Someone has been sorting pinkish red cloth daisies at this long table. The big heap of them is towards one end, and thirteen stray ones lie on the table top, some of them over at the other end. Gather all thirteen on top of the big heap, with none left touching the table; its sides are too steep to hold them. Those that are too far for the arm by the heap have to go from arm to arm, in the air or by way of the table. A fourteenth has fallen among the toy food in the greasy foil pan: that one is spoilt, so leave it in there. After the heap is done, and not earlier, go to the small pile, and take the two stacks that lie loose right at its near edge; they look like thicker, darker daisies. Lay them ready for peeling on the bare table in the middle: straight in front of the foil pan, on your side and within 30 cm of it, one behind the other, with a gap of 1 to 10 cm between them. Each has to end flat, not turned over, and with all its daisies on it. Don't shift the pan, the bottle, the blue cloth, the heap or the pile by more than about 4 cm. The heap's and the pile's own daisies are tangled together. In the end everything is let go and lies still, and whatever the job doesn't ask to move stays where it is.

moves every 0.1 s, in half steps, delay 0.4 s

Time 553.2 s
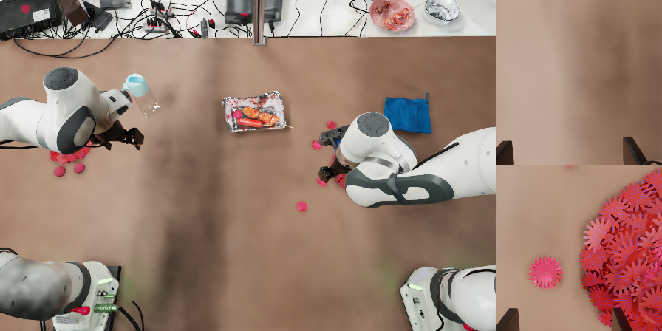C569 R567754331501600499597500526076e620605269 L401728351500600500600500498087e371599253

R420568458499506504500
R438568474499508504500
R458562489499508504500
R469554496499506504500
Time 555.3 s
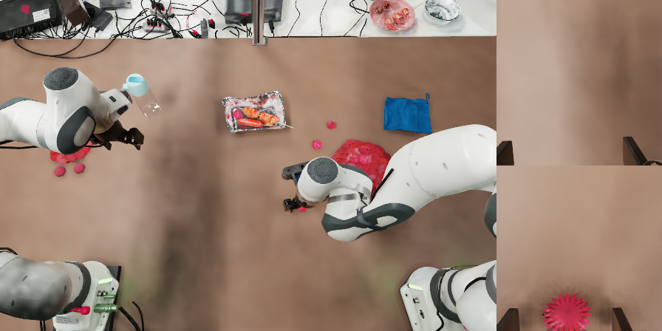C569 R541771313500600500597500523076e605614282 L401728351500600500600500498087e371599253

R502498500500500500460
R502498500500500500460
R502498500500500500460
R502498500500500500460
R502498500500500500460
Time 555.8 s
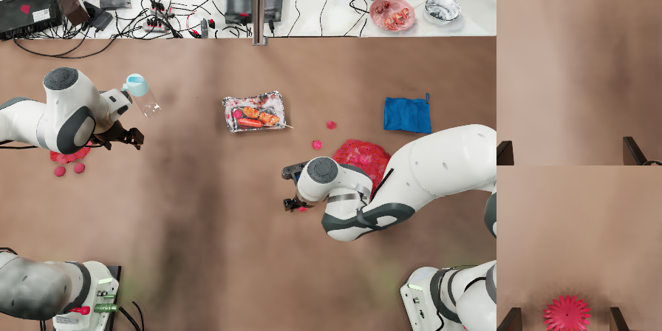C569 R541771313500600500597500523067e605614282 L401728351500600500600500498087e371599253

R504482501500500500464
R508468503500500500464
R532444516500500500464
R558424525
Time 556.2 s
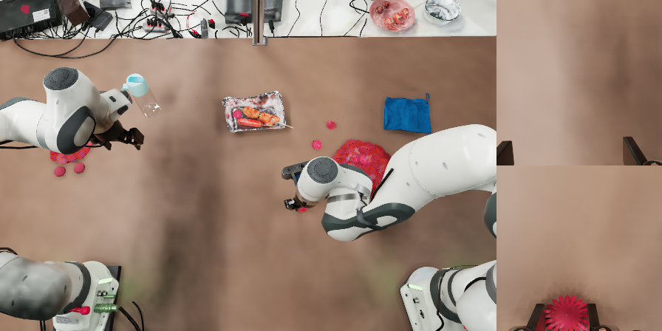C569 R541771313500600500597500523036e605614281 L401728351500600500600500498087e371599253

R600416541
R632416551
R653426556499496494490
R661436555499496494490
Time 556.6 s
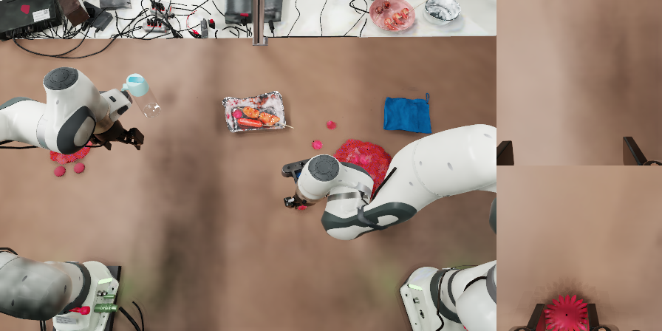C569 R541768315498600500597502522036e607613280 L401728351500600500600500498087e371599253

R658444552499496496490
R654450550
R654454552498494498490
R652456554498494498490
